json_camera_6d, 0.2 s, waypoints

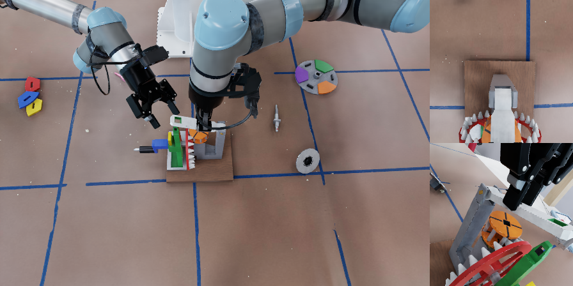R -128 -60 751, 52 83 18, -48 47 -74, 86. L -35 -51 674, -15 43 89, 4 90 -43, 26. Camera 804, 4 -43 -90
{"right": {"position": [-0.128, -0.060, 0.751], "rotation": [0.705, -0.299, -0.643, -0.480, 0.466, -0.743], "gripper": 0.086}, "left": {"position": [-0.035, -0.051, 0.674], "rotation": [0.988, 0.027, 0.151, 0.041, 0.902, -0.430], "gripper": 0.026}}

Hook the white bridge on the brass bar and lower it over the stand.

{"right": {"position": [-0.128, -0.060, 0.751], "rotation": [0.705, -0.299, -0.643, -0.480, 0.466, -0.743], "gripper": 0.087}, "left": {"position": [-0.039, -0.048, 0.678], "rotation": [0.999, -0.023, 0.047, 0.041, 0.904, -0.425], "gripper": 0.000}}
